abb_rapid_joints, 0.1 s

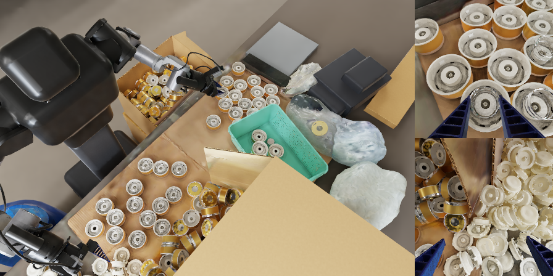R joints 2 -49 -13 -126 -50 61 -85, 434 -330 213, 77 19 -61, 25 -97 1, 103. L joints 33 27 15 -116 -9 54 22, 189 588 52, 39 66 -64, 86 -50 1, 38. Camera 732 -133 1288, -30 34 -89, 75 66 0
T_ROB_R: MoveAbsJ [1.7,-48.5,-13.0,-126.2,-50.4,61.3,-85.3], vmax, fine, tool0;
T_ROB_R: g_MoveTo 103.4;
T_ROB_L: MoveAbsJ [32.6,27.5,15.1,-115.7,-8.5,53.7,21.7], vmax, fine, tool0;
T_ROB_L: g_MoveTo 37.6;

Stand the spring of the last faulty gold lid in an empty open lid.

T_ROB_L: MoveAbsJ [32.4,27.4,15.0,-115.4,-8.7,53.5,21.6], vmax, fine, tool0;
T_ROB_L: g_MoveTo 51.0;
